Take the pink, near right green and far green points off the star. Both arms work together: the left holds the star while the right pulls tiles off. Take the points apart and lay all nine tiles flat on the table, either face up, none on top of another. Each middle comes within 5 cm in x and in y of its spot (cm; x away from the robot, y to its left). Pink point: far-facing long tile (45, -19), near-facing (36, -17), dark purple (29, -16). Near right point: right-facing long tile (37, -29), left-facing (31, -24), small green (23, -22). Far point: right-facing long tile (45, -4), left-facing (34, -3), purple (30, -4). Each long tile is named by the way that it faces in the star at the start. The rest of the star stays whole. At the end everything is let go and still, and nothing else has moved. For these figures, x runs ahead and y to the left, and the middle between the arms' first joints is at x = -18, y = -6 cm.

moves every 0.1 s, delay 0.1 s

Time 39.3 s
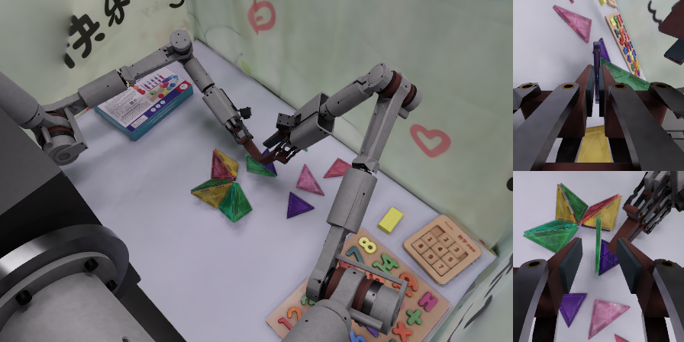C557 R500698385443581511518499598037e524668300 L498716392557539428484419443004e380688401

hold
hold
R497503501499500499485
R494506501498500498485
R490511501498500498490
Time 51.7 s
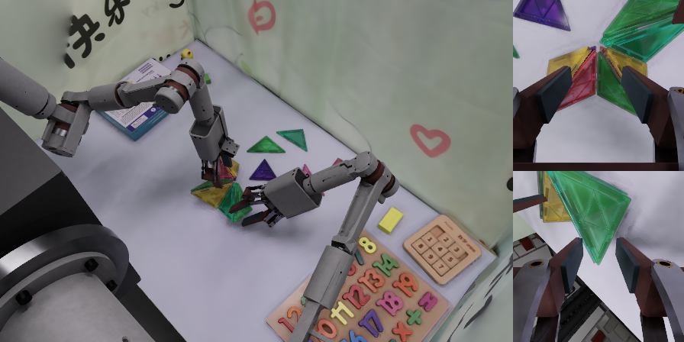C557 R484718357427568504562568460036e512687276 L475716382510599496466499406053e395681404

hold
hold
R500501500500500500474
R500500500500500500474
R500500499500500500483
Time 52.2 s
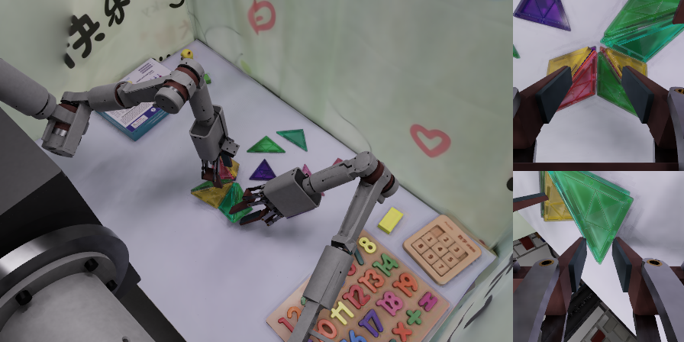C557 R484718357427568504562568460027e512687276 L475716382510599496466500406053e395681404

R500501500500500500484
R500500500500500500484
R500500500500500500484
hold
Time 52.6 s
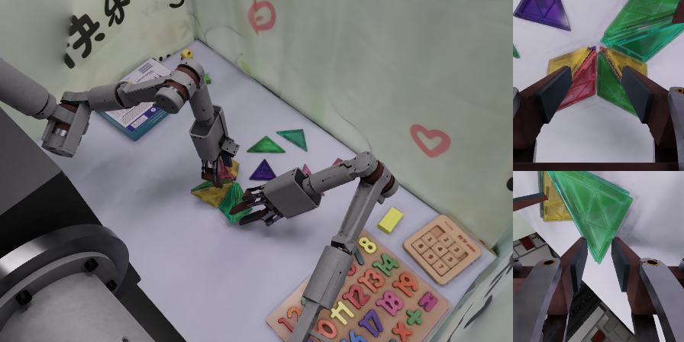C557 R484718357427568504561568460026e512687276 L475716382510599496466500406053e395681404

hold
R501501499504500500490
R500502498507500500490 Le500504490
R500504496509500500490 Le500504489
R500505496511500500490
R500504495510500499490
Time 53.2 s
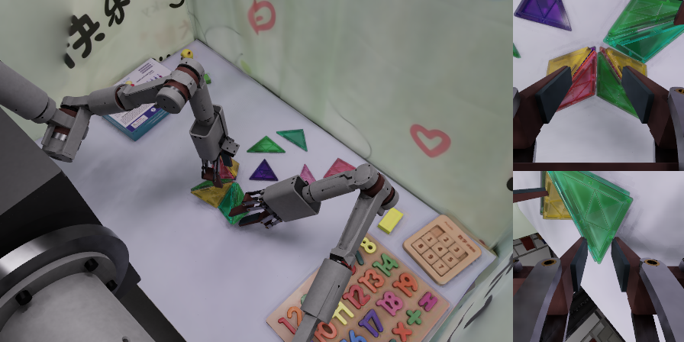C557 R483719356427567511561572468026e510690270 L475716382510599496466500406054e395682402

R500503494509500499490
R500500492506500500490 L500499500
R499497489503500500490
R500489489 L500495500e502502492
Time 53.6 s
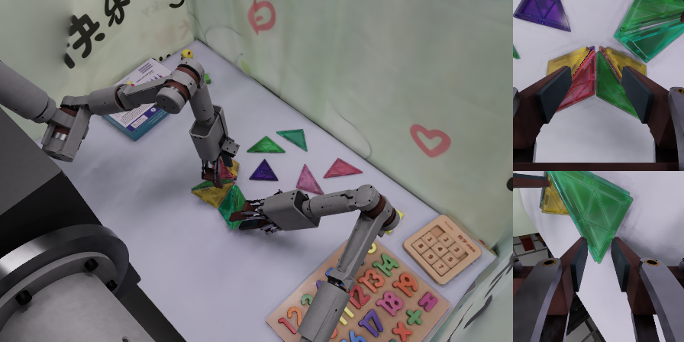C557 R483720354428566519562575477026e508693263 L476716382511599496466499406054e395682402

R500482490 L499490500e504501492
R500483493 L499489499
R500486496 L500490501
R500492498 L501495501
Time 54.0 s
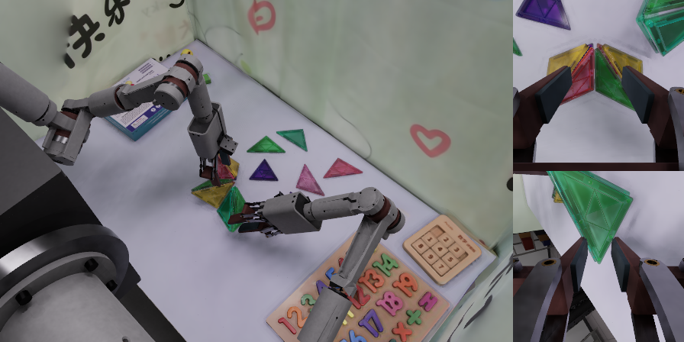C557 R483714350428566520563575477026e508693261 L474713382510599495466499406054e396682400

R500498500
hold
hold
R505497501496506502490 L503498497499493497464
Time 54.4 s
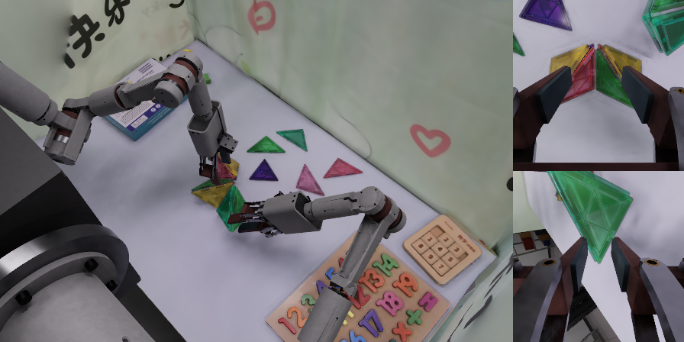C557 R483713349428566520563575477026e508693261 L475713382510599495466499406054e396682399

R509494502491511504490 L506497493498487495464
R517489503483521508490 L510496486496475491476
R524485505476530511490 L515494482494464486494
R527484506473534513490 L516494478490461484500
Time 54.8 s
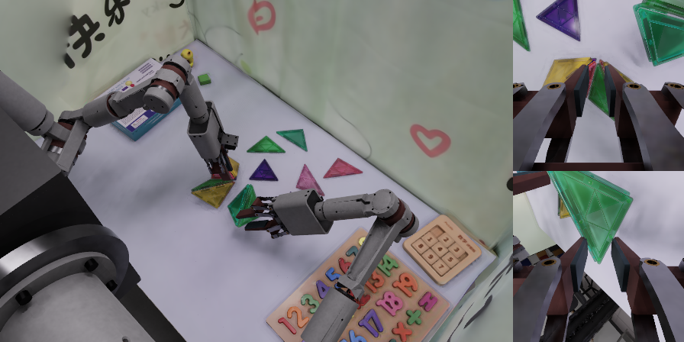C557 R489709350428565525546571447026e508693262 L479710379523597497497498400017e393686391

R528485507472535514490 L517494475487459483500
R528487507472535516490 L516496475484460483500
R528489506472535517490e489496517 L515497476482461483500e465513448
R528493506473534518490e489496518 L514499475478463482500e460509449
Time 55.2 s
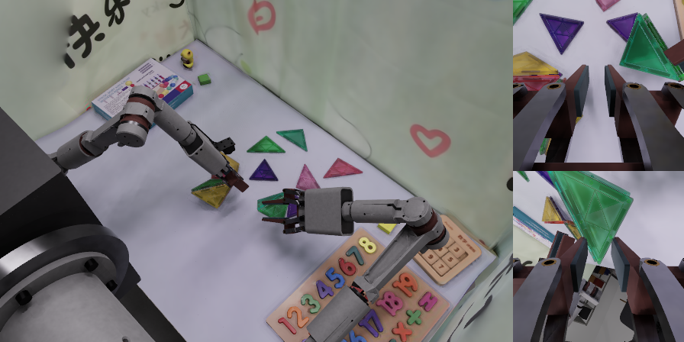C557 R501704353430562535491541409026e505692267 L488707370550587501553471420017e381693368

R527493507473535520490 L515499476476464481500
R525496506474532520490 L512502478473466482500
R525498505476530520490 L512503477471468481500e454494446
R517499504484521514490 L510506478469471482500e456491456
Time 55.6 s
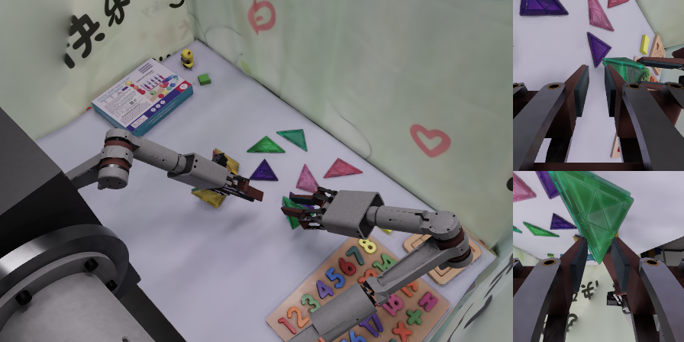C557 R513702355433559545440492421026e502690274 L496705361573568505567430476017e363694343

R511499503491513509490 L513505480469474481500
R505500501495506504490 L514508486476480485500
L514511489481486490500e490492482
L511510495489493495500e498503507
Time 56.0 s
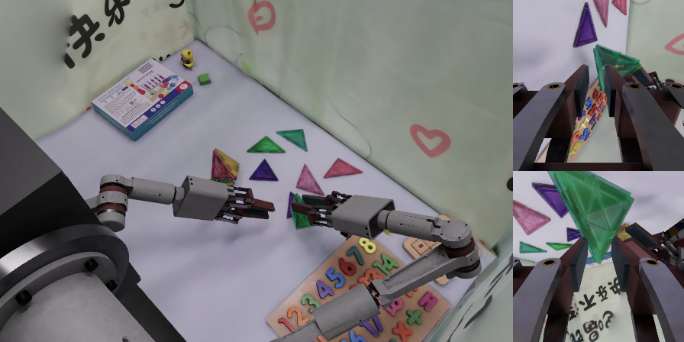C557 R517702356434558548429474434026e502689276 L502706353586549510545416530017e350689325

L509506500
L504503501
L501501500e499503506
Le499503506
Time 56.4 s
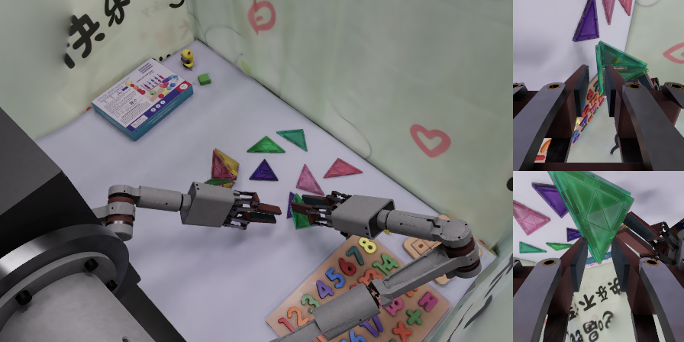C557 R517702356434558548429474434026e502689276 L505709353587548510541416537017e351690327

hold
hold
hold
L503501500499500499500
L505503499498499499500
